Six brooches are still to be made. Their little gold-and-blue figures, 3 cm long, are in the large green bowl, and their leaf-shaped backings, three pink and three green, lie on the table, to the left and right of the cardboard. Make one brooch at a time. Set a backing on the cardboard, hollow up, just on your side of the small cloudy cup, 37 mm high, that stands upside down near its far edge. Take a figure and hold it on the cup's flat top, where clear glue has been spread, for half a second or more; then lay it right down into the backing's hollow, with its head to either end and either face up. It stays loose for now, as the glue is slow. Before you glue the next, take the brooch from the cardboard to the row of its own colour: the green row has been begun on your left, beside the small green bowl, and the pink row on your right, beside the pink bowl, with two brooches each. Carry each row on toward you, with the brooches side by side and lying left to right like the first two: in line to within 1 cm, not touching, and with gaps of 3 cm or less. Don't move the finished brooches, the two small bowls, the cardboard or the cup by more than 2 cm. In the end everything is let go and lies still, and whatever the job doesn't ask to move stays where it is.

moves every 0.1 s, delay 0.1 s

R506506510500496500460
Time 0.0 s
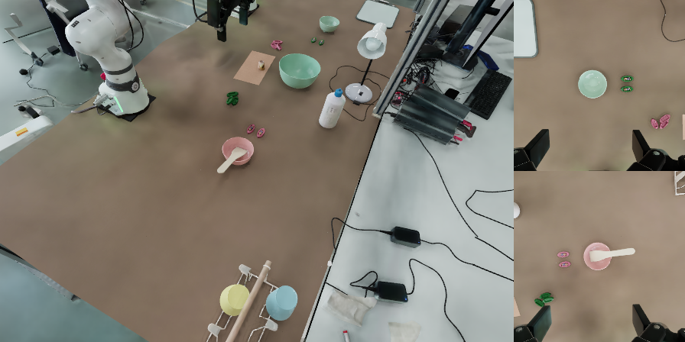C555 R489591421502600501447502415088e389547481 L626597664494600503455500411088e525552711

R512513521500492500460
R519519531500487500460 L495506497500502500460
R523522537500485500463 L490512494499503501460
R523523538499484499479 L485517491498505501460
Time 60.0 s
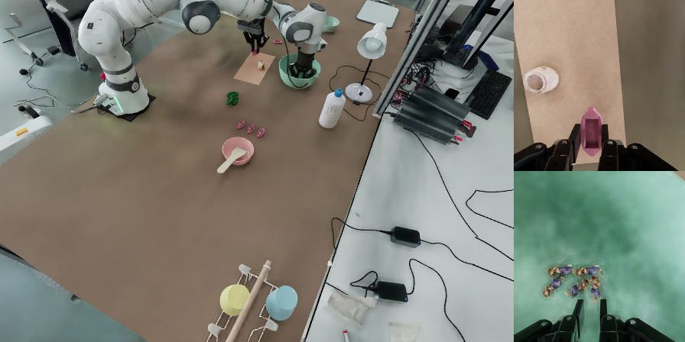C555 R564713537499600500597501476021e455610503 L511707588502600499410502544025e512562677

R507503506 L487512468
R508501507 L490514474
R508501507 L491515478
R507501507 L492515481
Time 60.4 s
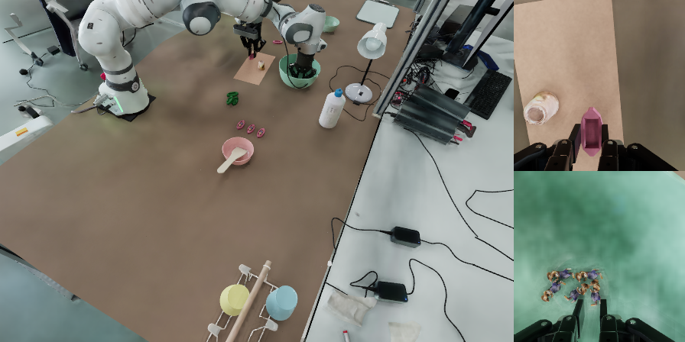C555 R564714538499600500597501476021e455611503 L507708581501600499410501544025e512566672

R506501506 L494514484
R506502506 L496514486
R506501506 L497514489
R506501507 L498515490
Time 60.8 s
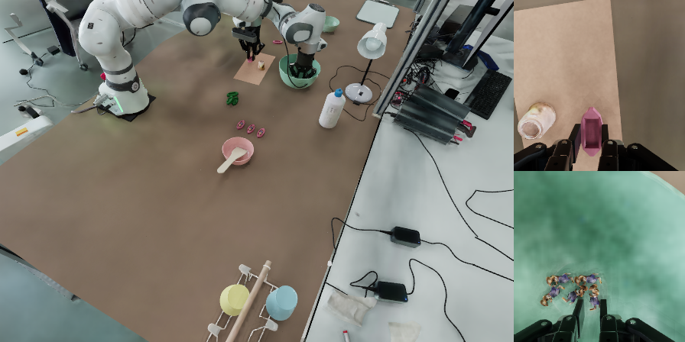C555 R565714539500600501597501476021e455612504 L506710579501600500410501544025e512568670

R505501506 L498514491
R504501505 L498512491
R503501503 L498509490
R503501502 L497508490
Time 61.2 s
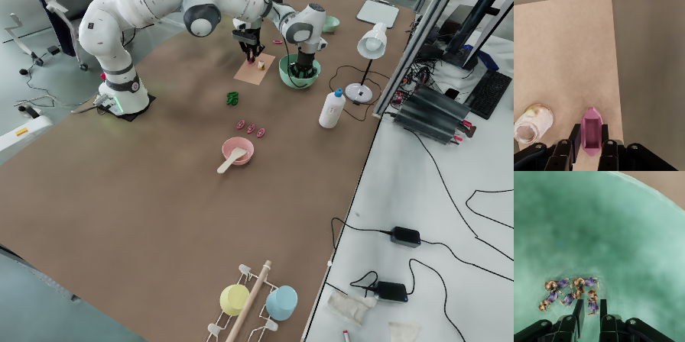C555 R566714540500600501597500476021e455613504 L506713579501600501410500544025e512569668

R502500502 L497507490
R502500502 L497507490
R502500502 L498506491
L498505493
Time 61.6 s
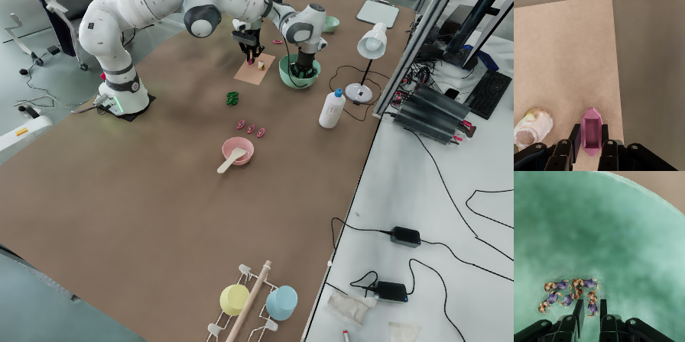C555 R566714540500600501597500476021e455614505 L506713578501600500410500544025e513570668

L499503497
hold
R500500498 L501498501
R500499497 L501497502
